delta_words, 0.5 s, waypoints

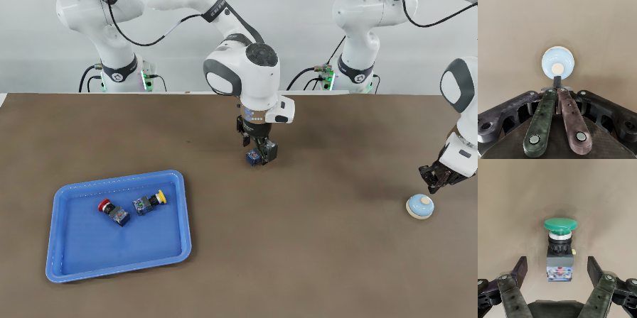R 55 850 639, 0 100 -1, 60 0 -80, 80. L 484 781 485, -1 100 1, -100 -1 -7, 0. Camera 874, 1 81 59, 100 -1 0

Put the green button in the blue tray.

R right 3 down 7 tipaway 0 close 59 L right 0 open 1
